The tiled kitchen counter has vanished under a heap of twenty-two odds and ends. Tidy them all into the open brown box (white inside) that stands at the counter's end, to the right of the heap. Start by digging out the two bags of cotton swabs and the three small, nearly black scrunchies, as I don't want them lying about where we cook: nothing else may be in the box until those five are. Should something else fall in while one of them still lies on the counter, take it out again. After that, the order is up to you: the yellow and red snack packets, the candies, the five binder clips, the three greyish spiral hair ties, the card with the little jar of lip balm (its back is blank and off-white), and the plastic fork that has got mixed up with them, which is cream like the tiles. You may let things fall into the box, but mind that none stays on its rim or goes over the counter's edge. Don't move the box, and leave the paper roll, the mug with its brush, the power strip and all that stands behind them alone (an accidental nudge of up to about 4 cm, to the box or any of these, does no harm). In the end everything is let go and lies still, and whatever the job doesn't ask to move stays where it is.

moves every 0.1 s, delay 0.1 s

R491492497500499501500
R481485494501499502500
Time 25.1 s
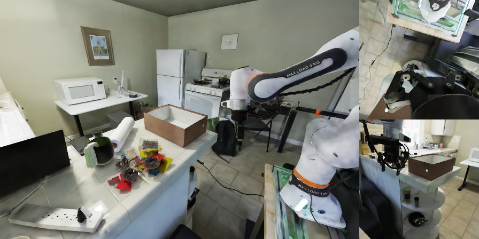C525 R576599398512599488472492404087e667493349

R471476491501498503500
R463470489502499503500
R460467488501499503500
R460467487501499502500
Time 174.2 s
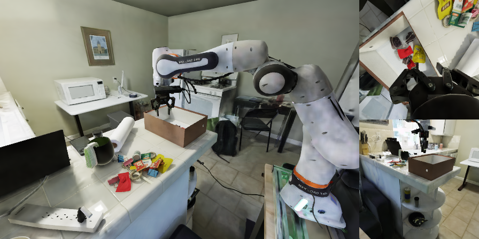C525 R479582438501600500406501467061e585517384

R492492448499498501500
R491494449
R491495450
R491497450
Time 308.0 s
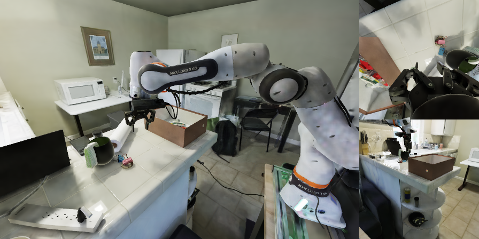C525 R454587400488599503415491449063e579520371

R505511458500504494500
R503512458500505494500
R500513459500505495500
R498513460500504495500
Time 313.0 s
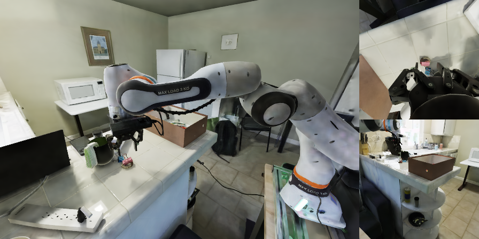C525 R447598373497600501417498444063e569535363

R496498511498496503500
R496498508498496503500
R496498505498496503500
R496498502498497503500
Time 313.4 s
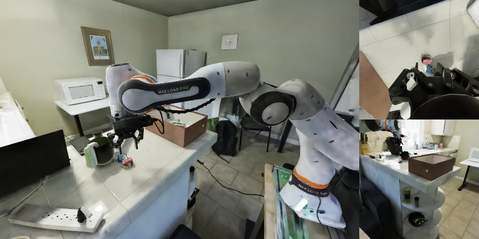C525 R447598376497600501418498443063e569535364

R496498500498497503500
R496498500498497502500
R497498500498497502500
R497499500498498502500
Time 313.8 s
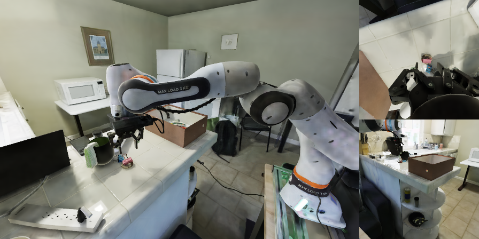C525 R447598376496600501419497442063e569535365

R498499500
hold
R502500498
R503500498
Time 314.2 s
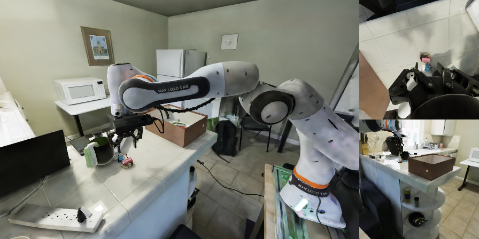C525 R446597377494600500420495441063e569535365

R503500498
R503500499
R502500500
R502500500
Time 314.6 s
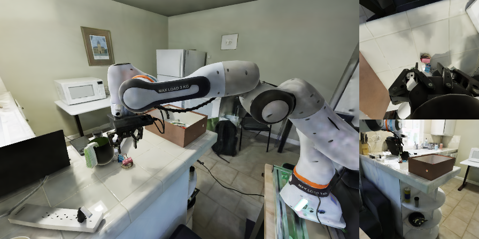C525 R446598376494600499420495441063e569534365

R501500499
hold
hold
hold
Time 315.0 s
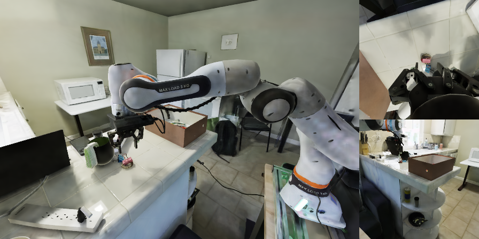C525 R447598376495600499420495441063e570533365

hold
R495510500504504500500
R492521502507509501500
R490530503508510501500
R490535505508509500500
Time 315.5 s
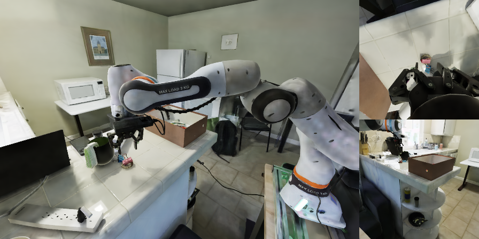C525 R446599376494600501418496443063e570534365

R490534506507507500500
R491523508506505500500
R492518508505503500500
R493514508504502500500
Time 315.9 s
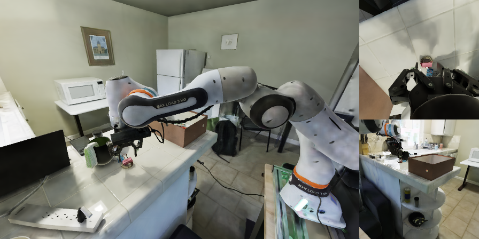C525 R445608375495600504415498448063e568537363

R492513507504502501500
R492514506504502501500
R492512506504502501500
R493513506504502500500
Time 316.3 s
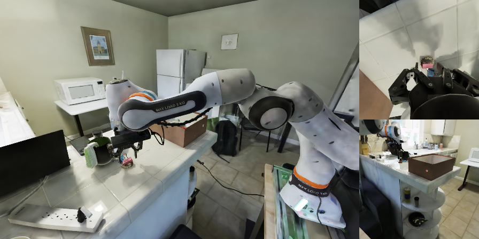C525 R445611376496600505415499448063e568538363

R494513506504502500500
R494512506504502500500
R493510506504502500460
R493508506504502501460
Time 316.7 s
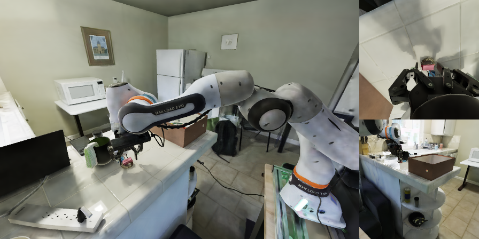C525 R445613376496600505415499448061e567539363

R492506505504502501460
R493505505504502501460
R493505505504502501460
R493505505504502501460
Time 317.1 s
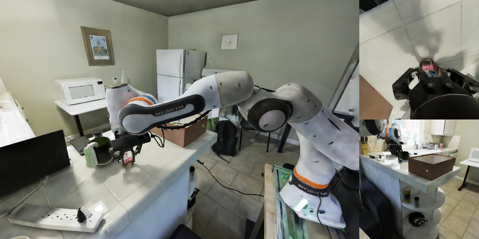C525 R445614376496600505415499448042e567539363

R494505505504502501460
R494505504503501500490
R495505503
R496504502
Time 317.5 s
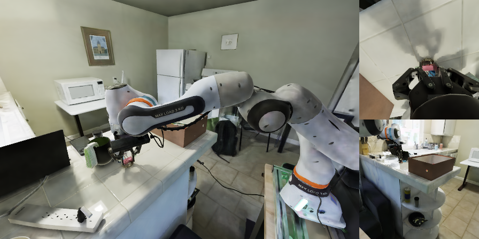C525 R444614377495600507414500449042e567540363

R498504502
R501504501
R503504501
R504504501
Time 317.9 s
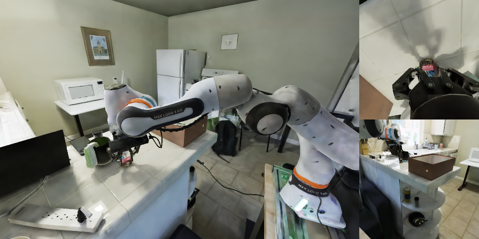C525 R443614377494599508414499449042e566542363

R504504500
R504495500
R504487500500500499490
R505470499500500500490e505486500
